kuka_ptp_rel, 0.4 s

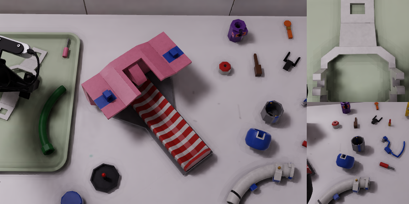R joints -3 0 -27 3 63 -1, 108 -296 241, 85 5 -53, 2 -100 -7, 100. L joints 13 116 -59 -56 20 83, 424 337 42, 47 -18 -87, -34 -94 2, 100. Camera -28 -8 864, 43 2 -90, 2 -100 -1

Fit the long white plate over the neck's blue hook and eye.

R: GRIP(99.8)
L: PTP_REL {A1 -0.23, A2 0.78, A3 -0.37, A4 -0.96, A5 -0.35, A6 0.82}
